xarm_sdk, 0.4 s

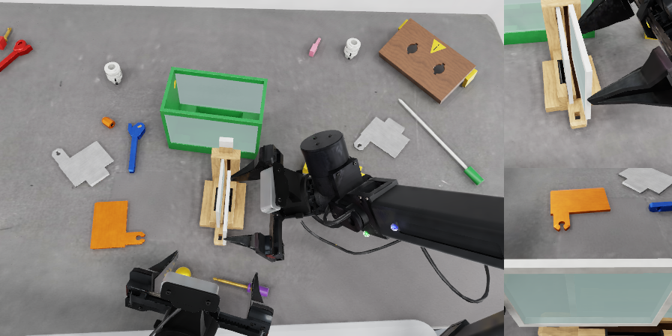R 251 -11 80, 8 86 -50, 100 -9 1, 100. L 143 20 121, 83 -28 -49, -31 -95 2, 113. Camera 1 4 704, 46 -7 -89, -4 -100 5
right.set_servo_cartesian([251.4, -11.0, 80.2, 178.8, -60.1, 85.8])
right.set_gripper_position(743)
left.set_servo_cartesian([142.6, 20.2, 121.4, 177.9, -60.9, -16.4])
left.set_gripper_position(840)

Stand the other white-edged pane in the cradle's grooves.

right.set_servo_cartesian([253.3, -11.3, 78.0, 179.0, -59.8, 84.9])
right.set_gripper_position(438)
left.set_servo_cartesian([142.6, 20.1, 121.4, 177.8, -60.9, -16.4])
left.set_gripper_position(843)
